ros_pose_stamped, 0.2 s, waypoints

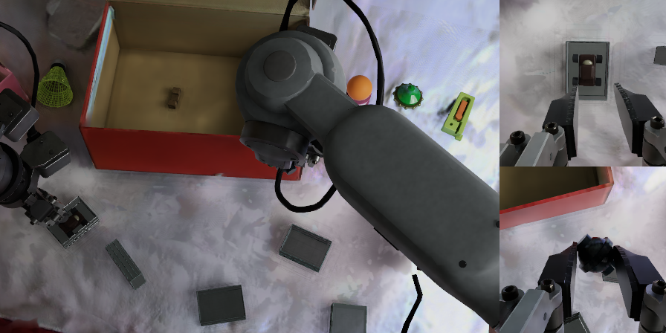R 524 -109 182, 21 0 -98, -7 -100 -1, 29. L 411 183 105, 16 -9 -98, -46 -89 0, 26. Camera 142 -153 975, 41 10 -91, 23 -97 0
right_pose: {position: {x: 0.5241, y: -0.1092, z: 0.1824}, orientation: {x: -0.994, y: 0.033, z: -0.106, w: 0.003}}
right_gripper: {position: 0.0291}
left_pose: {position: {x: 0.4114, y: 0.1830, z: 0.1045}, orientation: {x: 0.967, y: -0.238, z: 0.087, w: 0.023}}
left_gripper: {position: 0.0261}

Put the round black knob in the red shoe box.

right_pose: {position: {x: 0.5772, y: -0.0737, z: 0.1971}, orientation: {x: -0.992, y: -0.002, z: -0.123, w: 0.004}}
right_gripper: {position: 0.0184}
left_pose: {position: {x: 0.4068, y: 0.1853, z: 0.0990}, orientation: {x: 0.967, y: -0.239, z: 0.084, w: 0.023}}
left_gripper: {position: 0.0265}
